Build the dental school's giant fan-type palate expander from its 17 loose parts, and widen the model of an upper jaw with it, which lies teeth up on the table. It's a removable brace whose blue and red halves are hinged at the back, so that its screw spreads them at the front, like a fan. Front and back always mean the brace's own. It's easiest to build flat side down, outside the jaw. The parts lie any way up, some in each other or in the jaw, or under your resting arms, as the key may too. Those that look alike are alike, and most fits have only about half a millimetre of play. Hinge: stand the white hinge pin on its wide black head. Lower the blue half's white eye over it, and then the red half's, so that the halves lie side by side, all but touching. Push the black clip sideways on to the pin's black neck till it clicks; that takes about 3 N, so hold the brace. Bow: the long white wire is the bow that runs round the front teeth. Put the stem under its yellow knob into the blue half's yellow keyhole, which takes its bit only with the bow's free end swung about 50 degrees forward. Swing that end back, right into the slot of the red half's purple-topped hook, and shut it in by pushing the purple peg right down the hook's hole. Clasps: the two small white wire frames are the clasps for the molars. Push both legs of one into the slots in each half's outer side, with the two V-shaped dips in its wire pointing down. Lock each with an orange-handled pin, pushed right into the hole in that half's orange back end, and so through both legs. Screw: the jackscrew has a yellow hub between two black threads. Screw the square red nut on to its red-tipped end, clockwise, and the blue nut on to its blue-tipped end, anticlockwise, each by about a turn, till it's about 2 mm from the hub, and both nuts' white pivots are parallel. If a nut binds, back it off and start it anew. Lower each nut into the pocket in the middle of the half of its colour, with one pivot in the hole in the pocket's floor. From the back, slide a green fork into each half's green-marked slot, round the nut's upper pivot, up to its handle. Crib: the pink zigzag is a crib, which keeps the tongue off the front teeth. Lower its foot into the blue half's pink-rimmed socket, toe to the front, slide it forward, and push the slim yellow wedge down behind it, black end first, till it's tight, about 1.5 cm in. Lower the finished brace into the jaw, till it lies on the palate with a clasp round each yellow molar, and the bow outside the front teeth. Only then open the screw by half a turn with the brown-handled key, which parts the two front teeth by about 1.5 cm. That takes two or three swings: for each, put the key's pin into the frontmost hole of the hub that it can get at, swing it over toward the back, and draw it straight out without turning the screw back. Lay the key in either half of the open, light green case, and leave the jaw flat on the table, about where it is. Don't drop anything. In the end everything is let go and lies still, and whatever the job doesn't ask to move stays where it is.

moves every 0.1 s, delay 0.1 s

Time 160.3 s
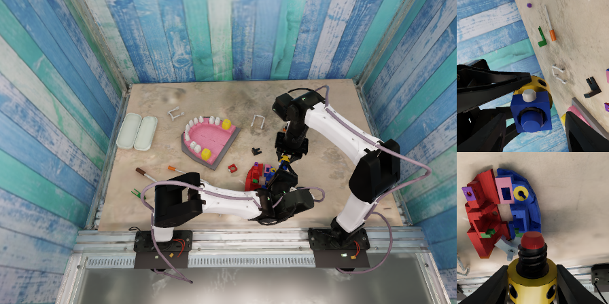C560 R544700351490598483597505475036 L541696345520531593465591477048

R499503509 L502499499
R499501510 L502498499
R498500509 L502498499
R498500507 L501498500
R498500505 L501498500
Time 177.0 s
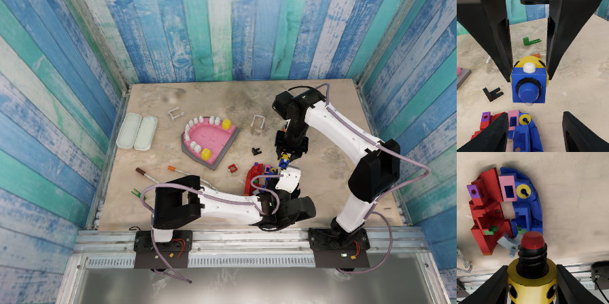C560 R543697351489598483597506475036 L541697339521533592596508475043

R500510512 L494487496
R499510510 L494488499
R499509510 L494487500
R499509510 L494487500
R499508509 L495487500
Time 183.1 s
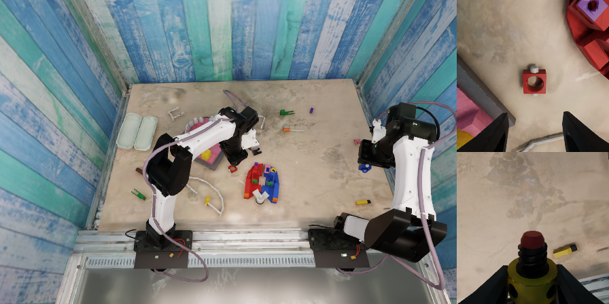C560 R607689344506598520597500474036 L499716360500600500549500413044

hold
hold
hold
hold
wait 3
L500498501
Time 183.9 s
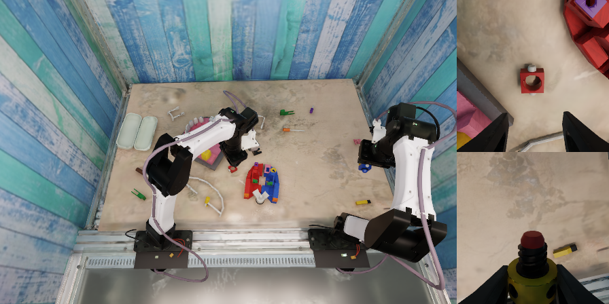C560 R607689344506598520597500474036 L499717359500600499549499413044

L503505505502499499500
L505513508504499498500
L506521508504499497500
L505526509504499498500
L506518510504499498500
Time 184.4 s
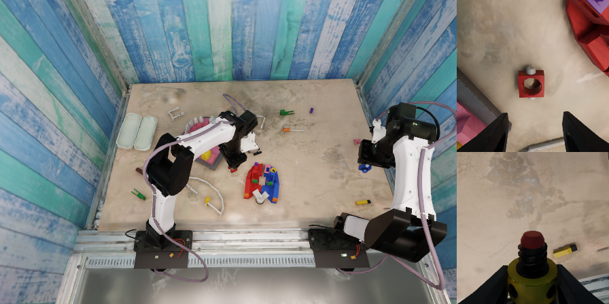C560 R607689344506598520597500474036 L498722359500600499549499413044

L507517510503499498500
L506518509502499498500
L503520506
L502521504
L503520504500499501500
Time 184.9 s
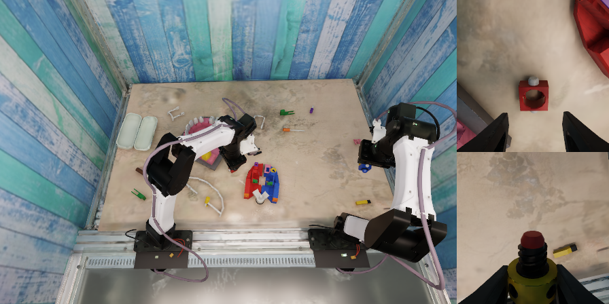C560 R607689344506598520597500474036 L498726360502600501550500413044

L503519504
L503517504
L502517502
L501518502499499501500
L501518501
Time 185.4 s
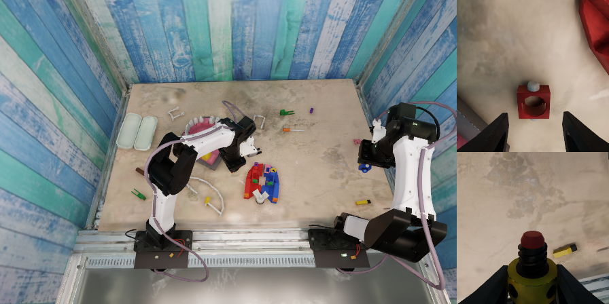C560 R607689344506598520597500474036 L498729359501600501550500413044

L502516502
L502514503
L503512503
L503512503
L502511503
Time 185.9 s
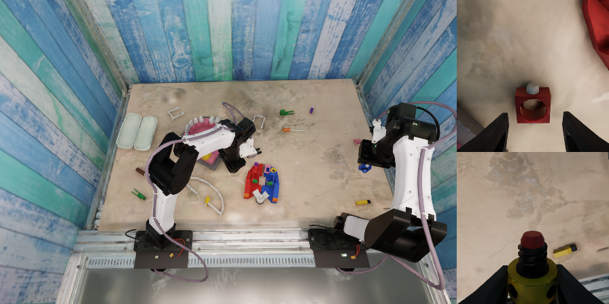C560 R607689344506598520597500474036 L498730359501600501550500413044

L502511502
L502509502
L502505502
L501501502
hold
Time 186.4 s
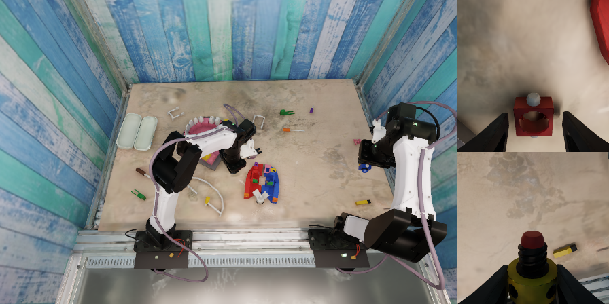C560 R607689344506598520597500474036 L498733360501600500550500413044

hold
hold
L500500500500500501492
L500500500500500501492
L500500500500500501484
L500499500500500501484
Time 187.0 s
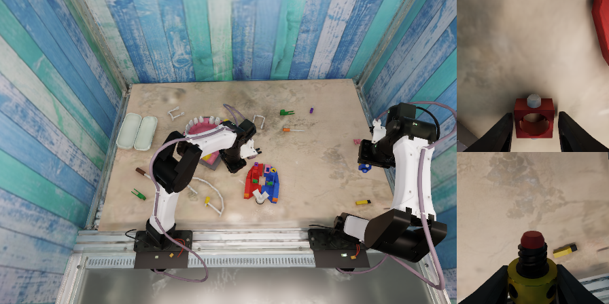C560 R607689344506598520597500474036 L498733360500600500551500414031

L500498500500500500484
L501498500500501500484
L501498500500501500492
L501498500500501500492
L501498500500501500492
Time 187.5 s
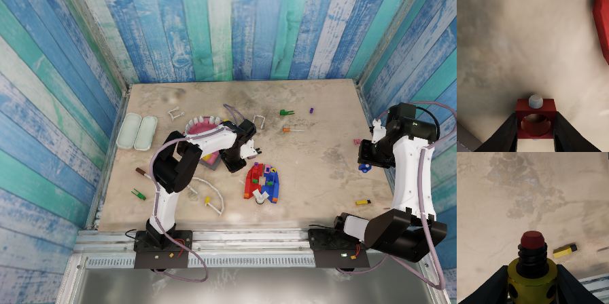C560 R607689344506598520597500474036 L498733360500600500551500414028

hold
hold
hold
hold
hold
hold
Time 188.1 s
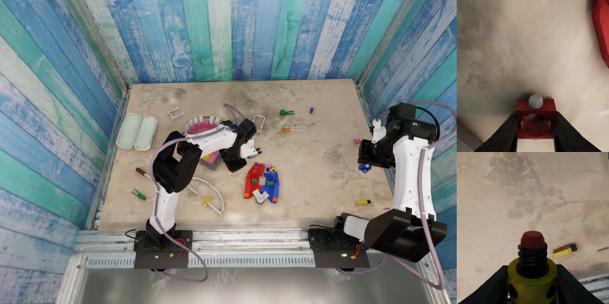C560 R607689344506598520597500474036 L499733360501600500551500414028

hold
hold
hold
L498490497499499501490
L496480494497498502490
L494470495496492500490
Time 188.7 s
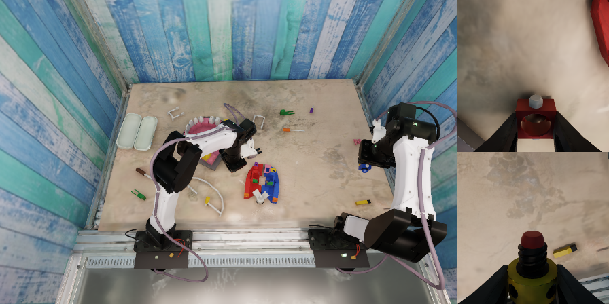C560 R607689344506598520597500474036 L498731360499600499551499414028

L493465497495486497490
L491468498494479495490
L490470501494474493490
L490472501494472493490
L492471501494472492490
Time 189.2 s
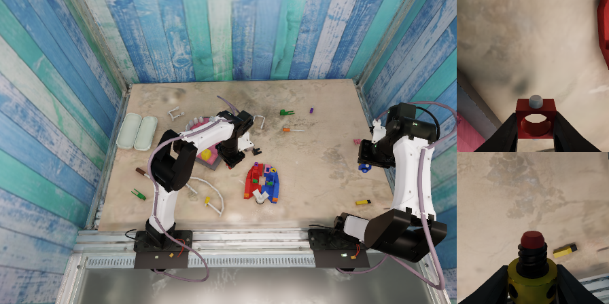C560 R607689344506598520597500474036 L495724361501600492567493426028

L493471500494472492490
L493471501493472491490
L493471500493472492490
L493471501493471492490
L494471500493472492490
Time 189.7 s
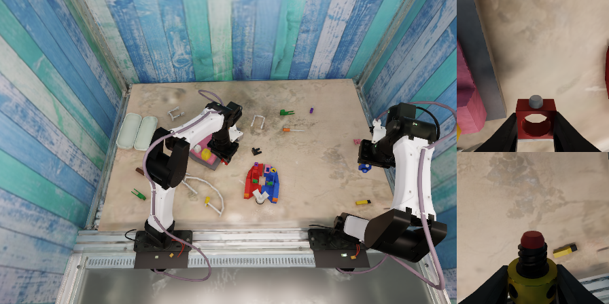C560 R607689344506598520597500474036 L491720363510598485586484452028

L494471500493472492490
R498500509503497496490 L494470500493472492490
R496499517505494493490 L494470500492472492490
R491500527508489489490 L494470500492472492490
R488500536511486486490 L494470500492472492490
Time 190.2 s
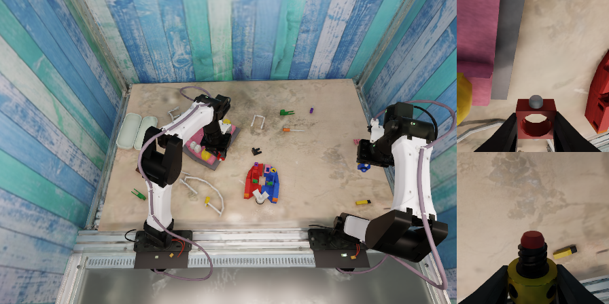C560 R605689346507597522598497481036 L487715365520596480596476483028

R485500540513485485490 L494471500491472492490
R484498543514485484490 L495470500491472492490
R482497544516485484490 L495470500491473492490
R480497546516485484490 L495471500491473493490
R477497546517485484490 L495471499491473493490
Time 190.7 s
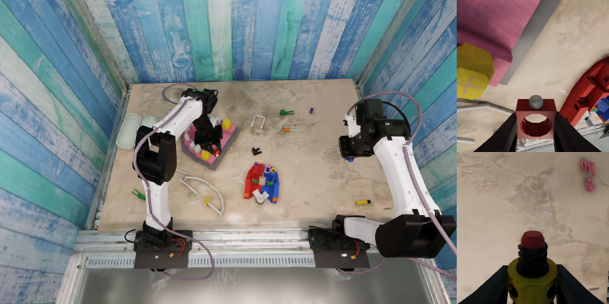C560 R595690357515592535598483504036 L483711367532592478594472517028

R474496547517485485490 L494470500490473492490
R483494537515490488490 L497473498493480493490
R482492537516491489490 L497474499493480493490
R477492537517489488490 L498474498493480493490
R478493533515490490490 L498475498494483494490
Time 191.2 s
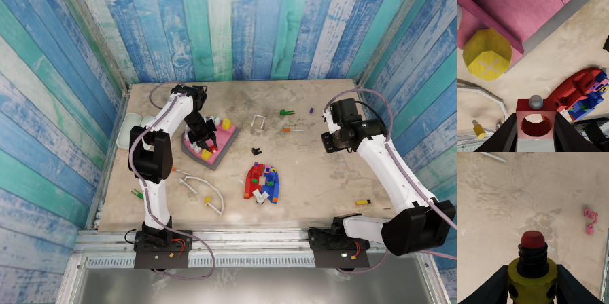C560 R585691367519585549593468519036 L480707368541588477586472543028

R474493534515490490490 L497474500494482494490
R472491535517490490490 L496473500493480493490
R473491532516491491490 L497475499494482493490
R469491532517490491490 L496475499493482493490
R467489533518490491490 L497474499493481493490
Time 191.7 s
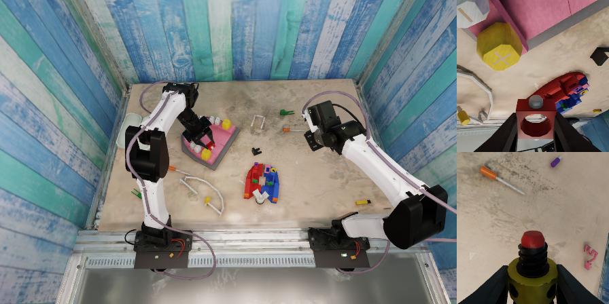C560 R574692375518578560585457530036 L477704370548585478575474561028

R468488531517491492490 L498475498493483493490
R464488530518491493490 L497475499493482493490
R462487530519491493490 L497474499492481493490
R462487527519491494490 L497474499493482493490
R460486526519492494490 L497474499493482493490
